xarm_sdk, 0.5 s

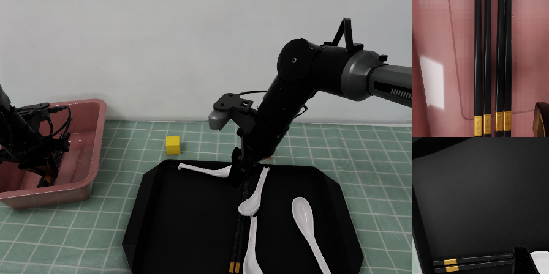R 372 -26 123, -7 38 -92, 90 -38 -22, 34. L 442 362 57, 15 -13 -98, 9 -99 15, 5. Camera 8 30 529, 75 0 -66, -1 -100 -1
right.set_servo_cartesian([371.5, -25.9, 123.2, -166.3, -18.7, 62.8])
right.set_gripper_position(288)
left.set_servo_cartesian([441.7, 361.6, 56.8, 171.4, -7.7, 6.2])
left.set_gripper_position(40)

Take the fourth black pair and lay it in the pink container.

right.set_servo_cartesian([384.9, -42.1, 114.2, -179.9, -13.5, 87.9])
right.set_gripper_position(332)
left.set_servo_cartesian([443.3, 365.7, 20.9, 173.9, -7.4, 6.1])
left.set_gripper_position(0)
